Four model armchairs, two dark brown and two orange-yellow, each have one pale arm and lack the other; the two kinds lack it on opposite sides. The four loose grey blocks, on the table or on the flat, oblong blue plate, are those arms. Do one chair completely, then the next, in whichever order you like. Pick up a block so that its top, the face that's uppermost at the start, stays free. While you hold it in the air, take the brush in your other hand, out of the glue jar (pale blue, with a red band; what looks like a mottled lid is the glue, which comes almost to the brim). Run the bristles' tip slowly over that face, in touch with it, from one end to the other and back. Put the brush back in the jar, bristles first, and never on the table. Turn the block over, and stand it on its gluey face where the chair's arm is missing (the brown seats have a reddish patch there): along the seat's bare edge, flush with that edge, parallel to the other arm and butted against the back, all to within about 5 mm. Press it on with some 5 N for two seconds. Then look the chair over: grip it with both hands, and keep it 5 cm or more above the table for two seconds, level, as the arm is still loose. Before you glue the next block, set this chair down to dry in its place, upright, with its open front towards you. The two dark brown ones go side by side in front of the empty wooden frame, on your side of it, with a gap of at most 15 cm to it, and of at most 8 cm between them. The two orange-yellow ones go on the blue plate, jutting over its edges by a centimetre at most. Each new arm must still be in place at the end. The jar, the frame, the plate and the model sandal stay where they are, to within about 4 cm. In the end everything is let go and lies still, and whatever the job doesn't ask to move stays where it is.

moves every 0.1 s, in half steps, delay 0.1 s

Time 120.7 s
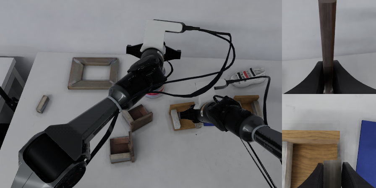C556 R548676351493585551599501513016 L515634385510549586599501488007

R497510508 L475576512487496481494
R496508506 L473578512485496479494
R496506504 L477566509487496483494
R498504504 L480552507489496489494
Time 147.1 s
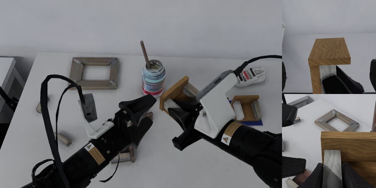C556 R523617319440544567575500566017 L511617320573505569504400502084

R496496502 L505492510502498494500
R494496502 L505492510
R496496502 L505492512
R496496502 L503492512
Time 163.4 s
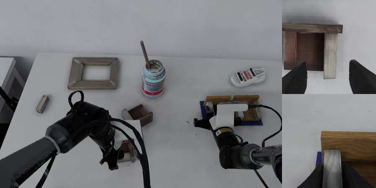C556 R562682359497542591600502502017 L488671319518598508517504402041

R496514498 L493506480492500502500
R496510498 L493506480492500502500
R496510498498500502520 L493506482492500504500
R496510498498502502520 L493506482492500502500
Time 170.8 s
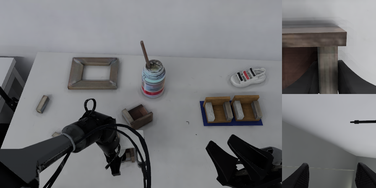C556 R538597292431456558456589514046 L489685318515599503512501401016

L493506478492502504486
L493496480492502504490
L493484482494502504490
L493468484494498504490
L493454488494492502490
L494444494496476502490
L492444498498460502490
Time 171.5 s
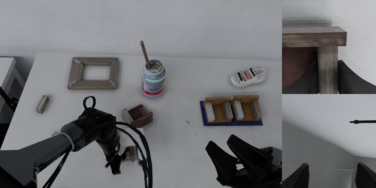C556 R538597292431456557456589514046 L489680319515599503517500401016

L491456509500434502490
L489468515500418502490
L487476517502406500490
L485478517502402500490
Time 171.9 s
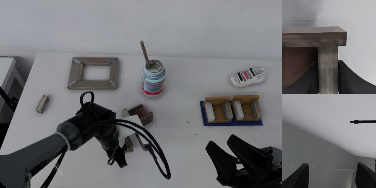C556 R538597292431456557456589514046 L487676321511599508555501417016

L481478513502400500490
L477478509502400502490
L474480508502400502490
L474484508502398504490
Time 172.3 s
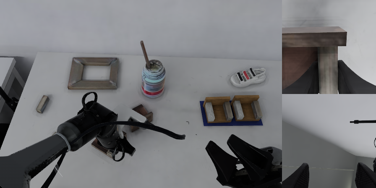C556 R538597292431456557456589514046 L485675323504599513592502460016

L475486510500398504490
L475490514500398504490
L479498517500408504490
L481504517500418506490
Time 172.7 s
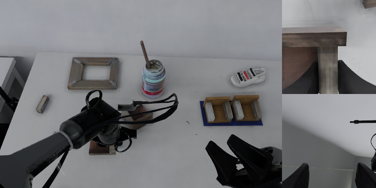C556 R538597292431456557456589514046 L484673325497599514599501516016

L483504513498440506490
L482500507498456508490
L484498501498476508490
L482496497498488508490
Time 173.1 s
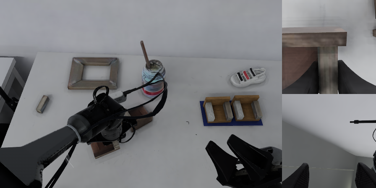C556 R538597292431456557456589514046 L484674328494599514590499543016

L482496495499498510490
L482494495499500510490
L482494495499500510490
L482494493499500510490
L482494493499500510490
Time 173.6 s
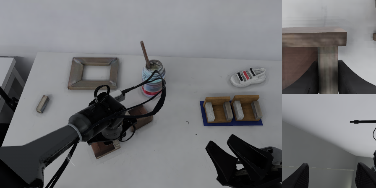C556 R538597292431456557456589514046 L484674328494599514589499545016

L482496493499502510490
L482496493499502510490
L482494493499502510490
L482494493499502510490
L482496493499502510490
L482496493499502510490
L482494493499502510490
L482494493499502510490
L482496493499502510490
L482496493498502508490
L482494493498502508490
L482496493499502510490
L481496491499500510490
L481496491499500510490
L482496493499502510490
L482496493499502510490
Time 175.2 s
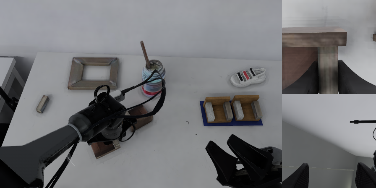C556 R538597292431456557456589514046 L484674328494599514589499545016

L482494493499502510490
L482496493499502510490
L481504491499502510490
L481510491499502510490
L479526487497504512490
L479538483497504514490
L479544483497504514490
L479542485497502512490
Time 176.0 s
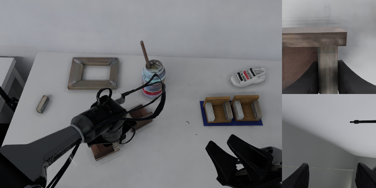C556 R538597292431456557456589514046 L484679327492599513589502545016

L481534489499502510490
L481526489499502510490
L481518491499502510490
L481512489499504510490
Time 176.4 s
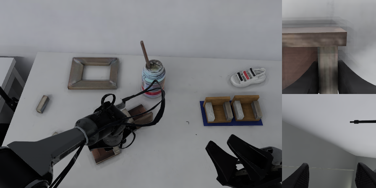C556 R538597292431456557456589514046 L484684327491599512589502545016

L481508489499504510490
L481504489499502510490
L481504489497502510521
L481504487497502510521
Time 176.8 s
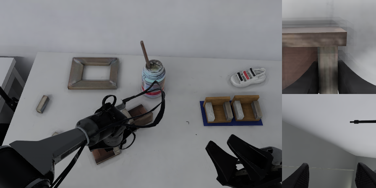C556 R538597292431456557456589514046 L484685327491599513589502545019

L481502487497504510517
L481502489497504508500
L481502489497504508500
L481502489499502510500
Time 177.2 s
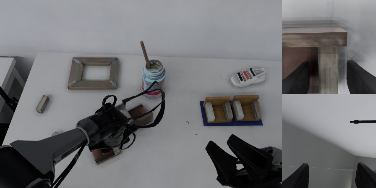C556 R538597292431456557456589514046 L484685327491599513589502545036

L481502489499502510500
L481502487497502508500
L481502487497504508500
L481490487497504508500
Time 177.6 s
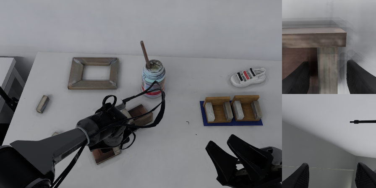C556 R538597292431456557456589514046 L484685328491599513589502545036

L483478487497502508500
L483458489498504508500
L483436491498504508500
L476408503504518508500
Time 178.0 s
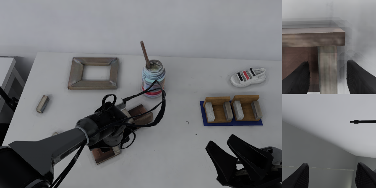C556 R538597292431456557456589514046 L484681328491599514590502544036

L471392514509532509500
L454386533513550513500
L439388548513560515500
L412418560509560517510
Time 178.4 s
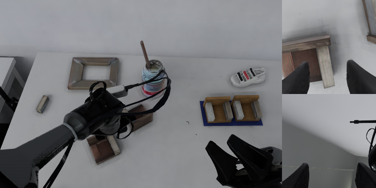C556 R538597292431456557456589514046 L481665333493598521597502523036

L394448567503556520510
L376488570495542516505
L364514573491534511500
L354534565486526507500
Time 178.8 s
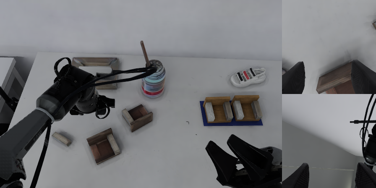C556 R538597292431456557456589514046 L463661347494597522600507498045

L347540558488524503500
L345538548492524500500
L344536540496524498500
L357530527498522498500
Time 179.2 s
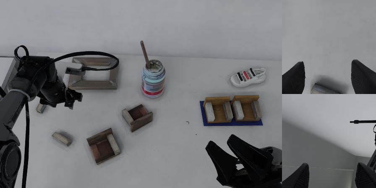C556 R538597292431456557456589514046 L437670356498599516599505486045

L371524518500518498500
L406514508502514498500
L434504502504510498500
L468494500504506500500
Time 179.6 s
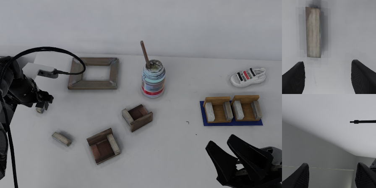C556 R538597292431456557456589514046 L418676358501599515598502479045

L490488499
L500484498
L502484498
L504484498
